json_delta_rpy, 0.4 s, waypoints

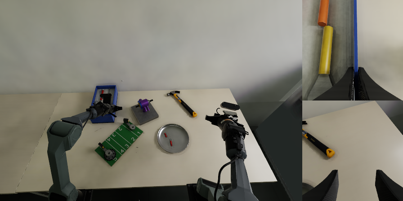R 288 -420 265, 71 -28 -65, -37 -93 -1, 47. L 509 186 85, 60 -2 -80, -1 -100 2, 4. Camera -111 -55 895, 64 -2 -77, -4 -100 0

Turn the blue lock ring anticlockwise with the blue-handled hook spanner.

{"right": {"position": {"x": 0.1, "y": 0.4, "z": 0.2}, "rotation": {"roll": 0.0, "pitch": 0.0, "yaw": -0.1}}, "left": {"position": {"x": 5.0, "y": 12.6, "z": 1.9}, "rotation": {"roll": 1.0, "pitch": -1.0, "yaw": -1.1}, "grip": 0.00}}
